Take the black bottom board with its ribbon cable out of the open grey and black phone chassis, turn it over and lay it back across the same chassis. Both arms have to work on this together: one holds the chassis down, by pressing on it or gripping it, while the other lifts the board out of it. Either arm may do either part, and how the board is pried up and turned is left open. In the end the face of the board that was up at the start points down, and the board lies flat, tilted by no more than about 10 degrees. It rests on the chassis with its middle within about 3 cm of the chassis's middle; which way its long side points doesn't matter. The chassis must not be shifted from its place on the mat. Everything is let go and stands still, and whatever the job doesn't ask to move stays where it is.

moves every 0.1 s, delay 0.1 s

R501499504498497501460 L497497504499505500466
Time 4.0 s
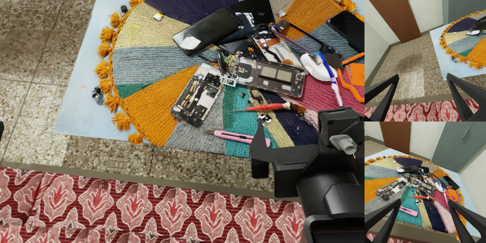C570 R538575280506537593596472505099e552570161 L420577281502539592594532485099e393568164

R505499509496495500460 L494495507497510499465
R506498516495493499460 L495492512495513501478
R504500521493491500460 L500491517494515501500
R500505522492491500460 L525498517492515500500
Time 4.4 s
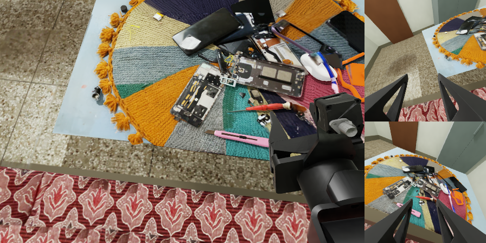C570 R536575284493545589596477519034e556568166 L422576284520545587590525466064e388566169

R498509522492491500466 L539508514490514500500
R493513522491490501486 L556514510489512498500
R490515523491490500500 L559516509490509499500
R489517524491490500500 L566517507491507497500
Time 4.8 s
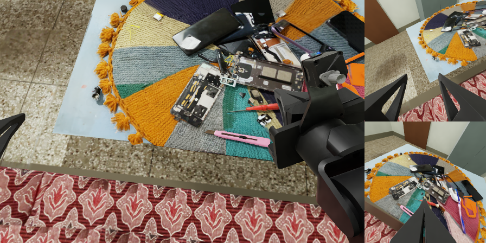C570 R531578292479554582592483535000e561565178 L439581287532557575584520449064e390566180

R488519525491490501500 L564518507492505498500
R487522527491491500500 L562519507492503498500
R487525528490491500500 L562518507493503498500
R484527528490491501500 L562519507493501498500
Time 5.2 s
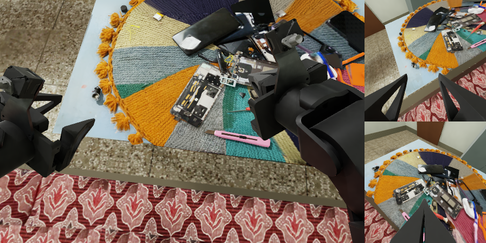C570 R524584301465561571585490551000e562561193 L462588288537564567582512444064e405569188

R483528529491493501500 L561520506493500498500
R482529529491494501500 L563521506494499498500
R476530528491493501500 L562522507495498499500
R479527524493495501500 L555520506495498498500
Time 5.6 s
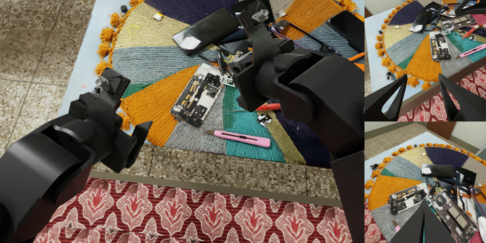C570 R517592313456566561579497561000e560555209 L483596289535568564584507447064e421570194

R486526520494497500500 L547517505495498499500e527493523
R492523511495498499500 L532513504497498500500e514492521
R494519507496499498500 L524509504
R495511505 L516505502499500500500
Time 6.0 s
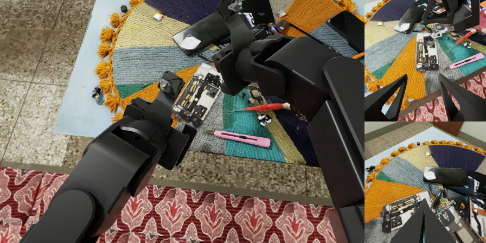C570 R513599320454568556577500564000e556549220 L496602290533570563586504450064e431569199

R496507503 L513502502
R497504502 L510498503e499496511
R498503501 L506496503e496496511
R497502501 L503496503
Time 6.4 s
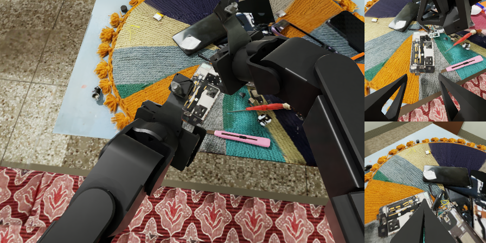C570 R513600320454569556577500563000e555548222 L501602289535571562586502449064e433568201

R497501501 L496499504
R497501501 L495499504
R497500501 L495499504
R499501500 L495499504
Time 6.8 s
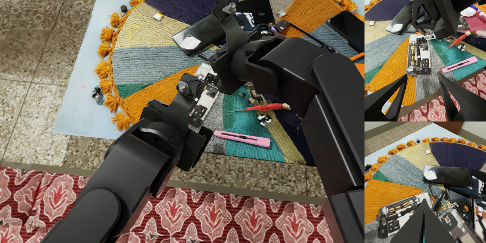C570 R512600320454569556577500564000e554548222 L501602290534571562586503449064e433568202

L497500503
hold
hold
hold
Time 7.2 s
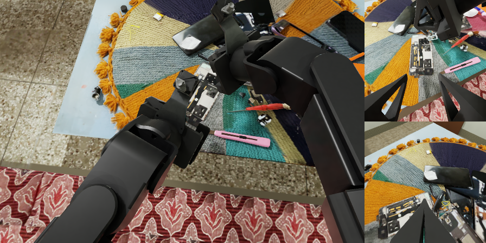C570 R512601320454569556577500564000e554547223 L500602291534571562586503449064e432567203

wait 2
R500509504499500500507 L504506505501501499500
R500517507 L508510510503501498500
R500519507 L508513509502501499500
R500516502498501500500 L509514504501502498500e498495512
R501515498 L508512501501502498500e496495511
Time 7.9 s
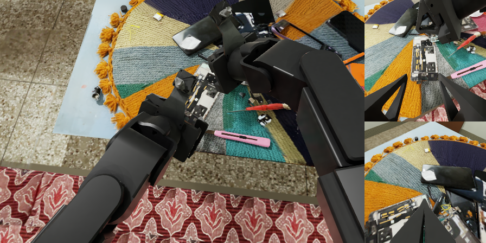C570 R512606323454569556577500564000e552545227 L502606295537567565586502449064e432566206

R501514496 L507509501502503500500
R500509498 L498509501
R500504500 L498510499
R500502501 L500508499
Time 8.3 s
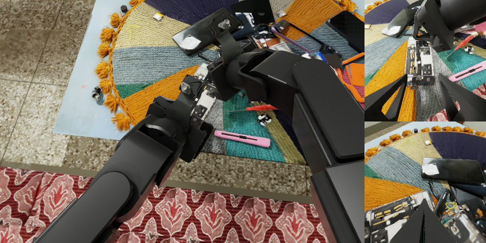C570 R512610322454570555577501563000e551544228 L503609295538565565585503447064e432565209

L501505499e494497507
R499502499 L502504499e494496508
R499504498 L501502500502502502500
R499505498 L500503499
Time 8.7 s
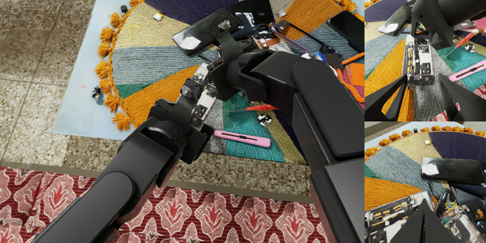C570 R512610322454569556577500563000e551544228 L504610295539565565585503447064e431564210

R500506497 L500503498
R500505497 L500502498500500500495
R500505496 L500502498500500500495e496498503
R500505497 L500502498500500500494e497498503
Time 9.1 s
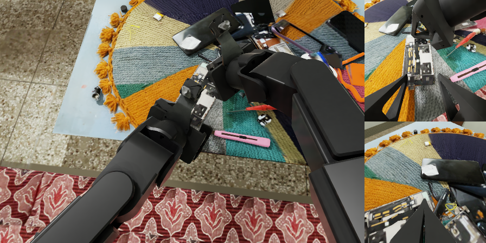C570 R512610322454569556577500563000e551543229 L504611295539565565585502448059e430564211

R500504497 L500500500500501501494
R500503498 L500500500500500500494
R500502498 L501500500500499499494
R500503498 L501500500500499499494
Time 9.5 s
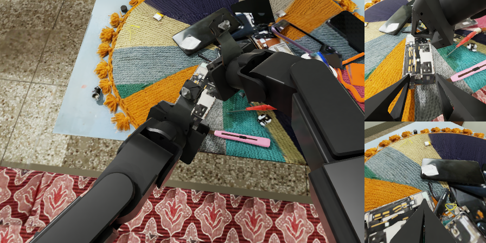C570 R512610322454569556577500563000e551543229 L503611295538565566585504447051e430563211

R500503498 L501501499500500500494
R500502498 L501501499500500500494
R500502498 L501500499500500499495
R500502498 L501500499500500499495
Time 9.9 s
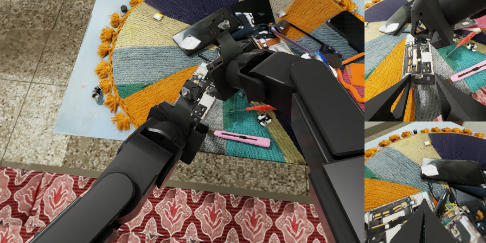C570 R512610322454569556577500563000e551543229 L504611295539565566585503447048e430563211

R500502498 L500501499500500500507
R500502498
R500502498
R500502498
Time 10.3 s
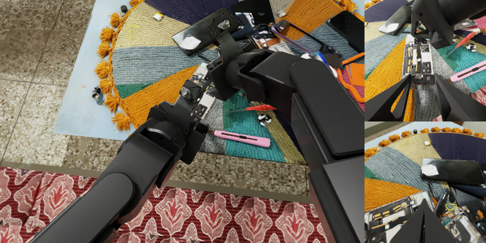C570 R512610322454569556578500563000e551543229 L504611295539565566585503447048e430563211

R501502498
R500502498
R500502498
R500502499
R500502499 L500495499
R500502498 L499490498
R500502498 L496483495
R501502499 L493479492
R500500499 L493479490496500494500e482503494
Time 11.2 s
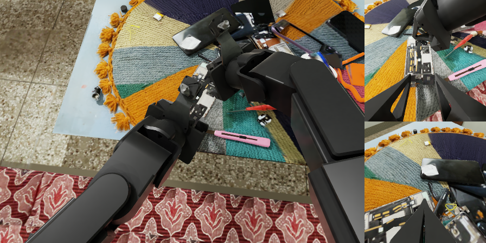C570 R512610322454569556578500563000e551543229 L502606294538566565585503447048e427564211

R501499500 L495480491492499489500e483502496
R500498501 L493476497490498485500
R501496503 L494475497486497480500
R500492505 L490477501485496479500
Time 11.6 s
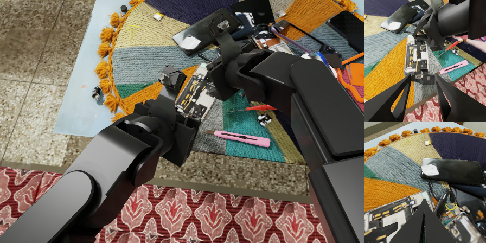C570 R512610322454569556577500563000e551544229 L501599290551568553584476451048e423565209

R500488508 L488481502484497480500
R505484501503501503500 L487485503484496480500
R510480493504501506500 L486485506484496480500
R510472481508500511500 L487486507484496480500e493498504
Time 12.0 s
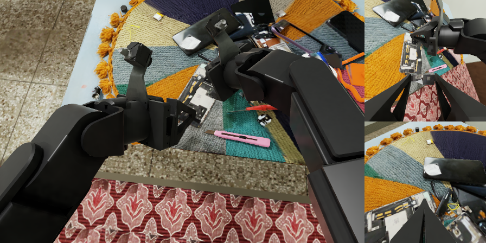C570 R509610318451569553576504565000e553547224 L498593290569562538573441465048e421565208

R520462481511501513500 L488487509484496481500e494497506
R511451484514501516500 L485489512484497483500
R498445489516501517500 L484487514484496481500
R486442492516500518538 L486489514483496481500
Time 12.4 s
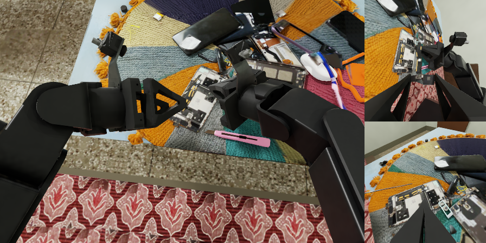C570 R511603306439553559575513565000e558557207 L495588291583549526553417485048e419565209

R483445491515499518538 L488489513483496480500
R480450494515500518528 L488488516483496480500
R477451496514500519508 L491487516482496479500e501492515
R470453498514499519500 L493485518482497479500e501490518
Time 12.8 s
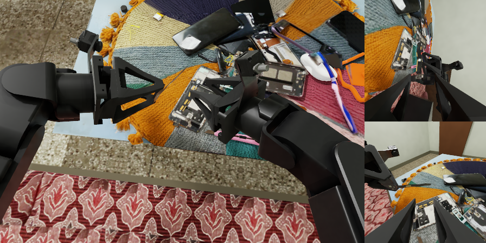C570 R503590299429528565570519568037e557562197 L488584296594529520527404511048e419563212

R464454501514499519500 L488488518483498481500
R466460506512500517500 L484488522484497481500
R469465510511500516500 L484490523485497483500
R477474514508499511500 L487491522488498487500
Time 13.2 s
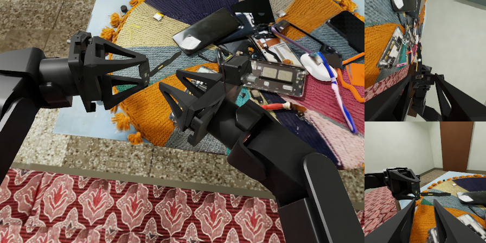C570 R490578298425499566564525572037e550565196 L483580303598510517503406534048e419559219

R485483517505500507500 L489492520491498490500
R494483518505501503500 L495495511495499494500e494490513
R498484513504500501500 L500498504498499497500e495495506
R500485510503500501500 L500503499
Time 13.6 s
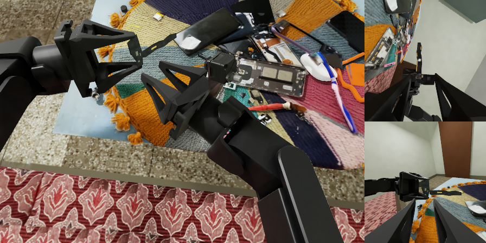C570 R486578300425494566562527573037e547565199 L482577308598502518494409541048e419555225

R501485510503501501500 L497501501
R501484510503501501500 L498500501
R501483510503501501500 L498500500
R501485509503500501500 L498498501
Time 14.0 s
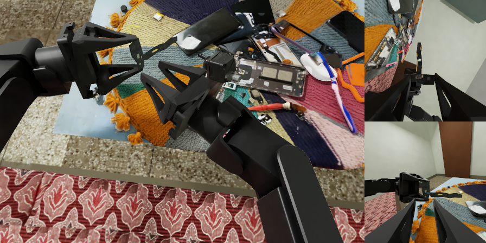C570 R486577301425494566563526573037e547565200 L482578308598502518494409542048e418555225

R500490505 L499498501
R500495503
hold
hold
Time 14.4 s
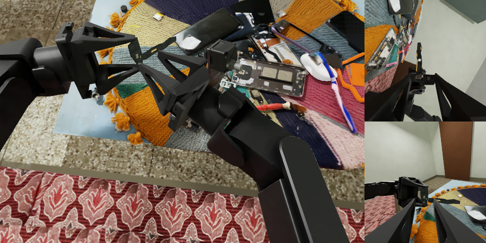C570 R486575303425493566563525574037e546564201 L481578308598502519494409542048e418554225

R494499503500501501500
R490498507500502502500
R486497507500502502500
R489499508
R493502506
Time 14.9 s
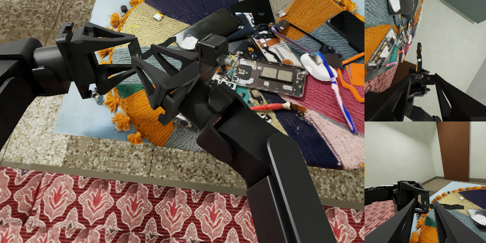C570 R482573305427490568564527572037e543564203 L481578308598502519494409542048e418554225

R495504506
R494503506
R493503503
R493503503
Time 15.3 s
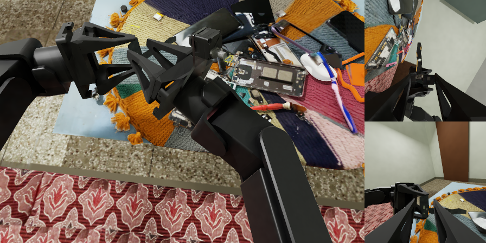C570 R481573307428490568564527572037e542563205 L481578308598502519494409542048e418554225

R494503503
R495503503
R497502501
R498503500500500498495
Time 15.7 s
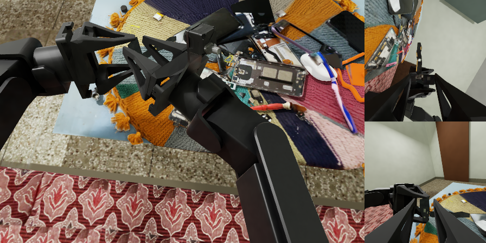C570 R480572308428490568564527572037e541563206 L481577308598502519494409541048e418554225

R499504500499500498495
R498503499500499499492
R498502499500499500492
R498503499499499499492
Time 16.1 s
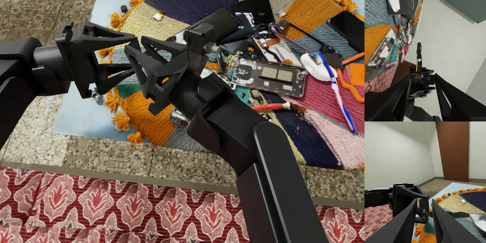C570 R480573308428490568564527572026e541563206 L481577308598502519494409541048e418554225

R500502500499500499492
R500500500500500500492
R500499500501500500492
R500500500500500500492
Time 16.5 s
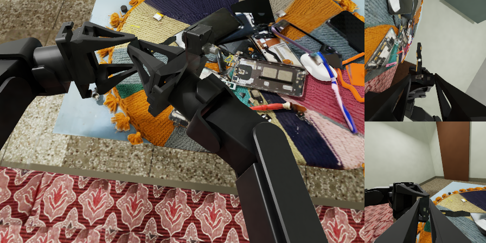C570 R480573308427491568564527572018e541563206 L481577308598502519494409541048e418554225

R500500500500500500495
R500500500500500500495
R500500500500500500506
hold
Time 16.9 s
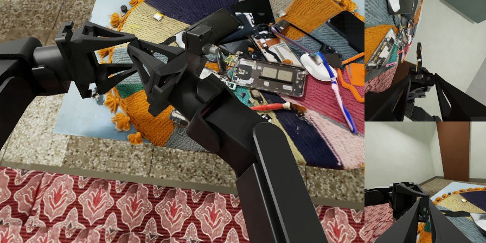C570 R480573308427491568564527572018e541563206 L481577308598502519494409541048e418554225

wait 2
L500500500500500500526
L500500499500500500526
L500500500500500500517
hold
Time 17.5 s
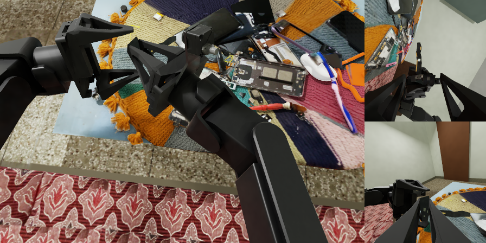C570 R480573308427491568564527572018e541563206 L481577308598502519494409541073e418554225

hold
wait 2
L489501497
L479501495
R506503499498499496500 L459501493
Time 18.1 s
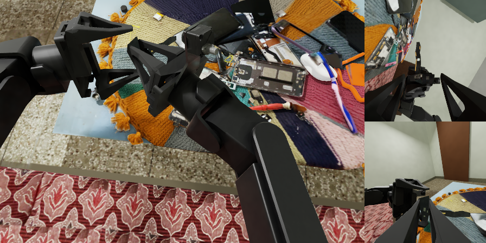C570 R480573308427491568564527572018e542563206 L479576308598501518494409540073e416555224

R511507497497498493500 L446505489
R522510495495496486500 L440506489
R531514494492495478500 L441505490e460497488
R535512497492495475500 L454503493e465494492
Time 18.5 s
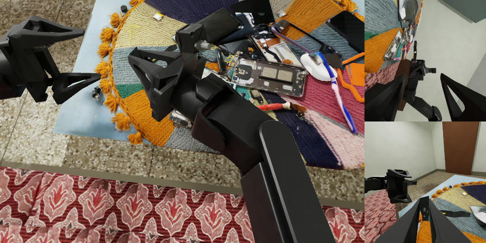C570 R483580306423514562564523574018e544562206 L458575306598499520491409541073e405555221

R528509497492494476500 L463508491500501504500
R519507497493493477500 L483507493
R517505500493493477500 L496507495
R518508500492493476500 L500507495
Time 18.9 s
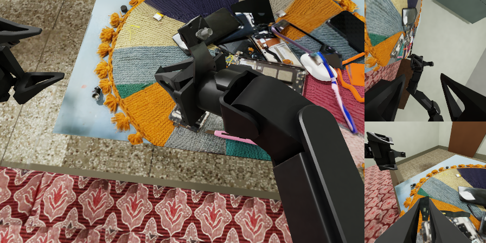C570 R490588303429550549562513577018e551559209 L449575305598502519494408540073e397553220

R518509500492493477500 L500507495e490496499
R516513500492493477500 L500507495e489495500
R516517501491494476500 L497512494498502504500
R517526500490494475500 L497504498
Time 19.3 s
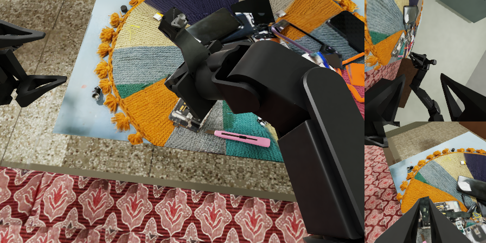C570 R494592302445576534556504582018e552553216 L449576304598502517495409541073e395552220

R514532499489494475500 L500502500
R510533498492496484500
R501530498496498494500
R501526496498499498500 L500502499e492496501
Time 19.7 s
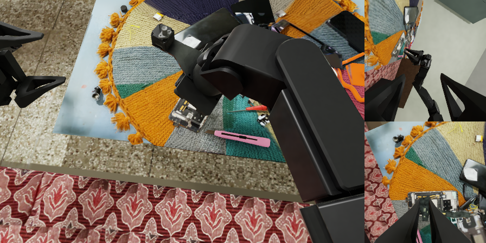C570 R499603302462590524552499586018e551548223 L449576304598502518494409541073e395552220

R503522496 Le492496501
R502513499 L498503499
R501509500 L500498501
R499504501 L501497502
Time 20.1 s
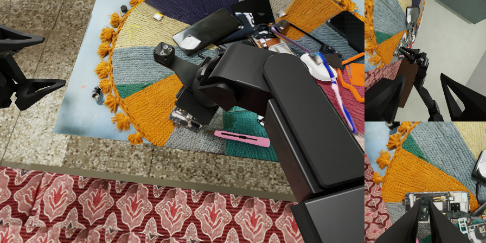C570 R499609301463590522552500586018e550548224 L449578303598502518495409542073e393551220

L502497501
L501498501
hold
hold
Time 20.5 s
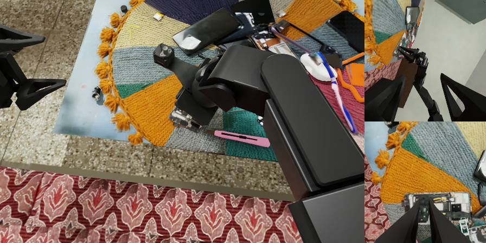C570 R499610301463590522552500586018e550548225 L449577303598502518494409542073e393551220

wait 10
R501501497
R501501495
R501503495
R501504496
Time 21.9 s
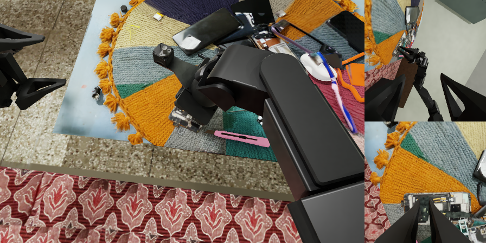C570 R499610301463590522552500586018e550548225 L449577304598502518494409541073e393551220

R503507495
R503508493
R503508495
R504507498499501499500
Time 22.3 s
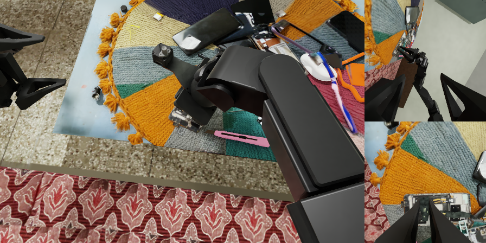C570 R499610301463590523551499586018e550548225 L449577304598502518494409541073e393551221

R505505501499502499500
R504504503499503500500
R504504503
R504504501
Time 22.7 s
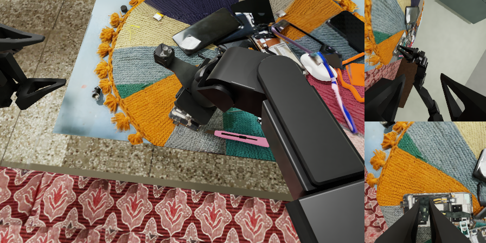C570 R499611303463590524553500585018e549548225 L449577304598502518494409541073e393551221

R504504501
R504504500
R504504499
R503505497
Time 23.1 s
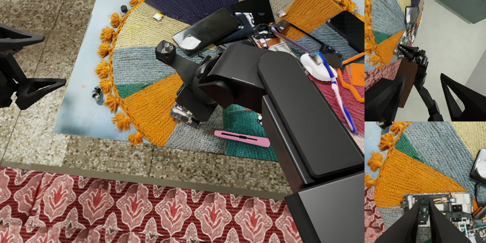C570 R500611304463590524554500584018e549547226 L449577304598502518494409541073e393551221

R503504498
R503504497
R503504497
R502504497
R503502499
R503502499
R503502499
R502502499
R502502499
R502502499
R502502499
R501501499
R501500500
R501498501
R501497502
R500496503
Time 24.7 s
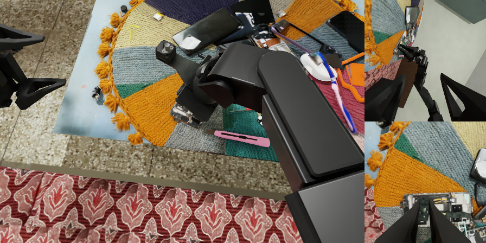C570 R500611304464590523554500584018e549547226 L449577304598502518494409541073e393551221

R499495503
R500495502
R499495502500501500514
R498495502500501501512
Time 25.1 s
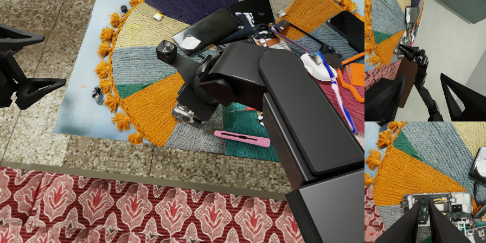C570 R501611304466591523554500584020e549546227 L449577304598502518494409541073e393551221

R497495502501500501508
R496495501
R496495501
R497496501
R498489500
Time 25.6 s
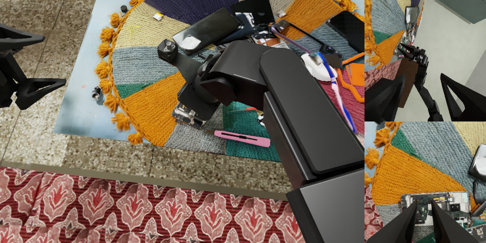C570 R501611304466591523554500584028e549547226 L449577304598502518494409541073e393551221

R499482500
R505467498
R513457495
R527456492503501501500
